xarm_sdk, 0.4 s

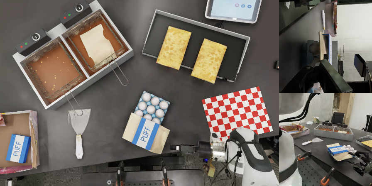R 333 -107 109, 6 99 -14, 6 14 99, 50. Camera 451 -1 1072, 13 5 -99, 1 -100 -5
arm.set_servo_cartesian([332.9, -107.1, 109.2, 98.3, -3.0, 176.2])
arm.set_gripper_position(489)

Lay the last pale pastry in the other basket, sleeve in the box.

arm.set_servo_cartesian([334.2, -111.1, 82.8, 99.6, -3.8, 178.3])
arm.set_gripper_position(486)
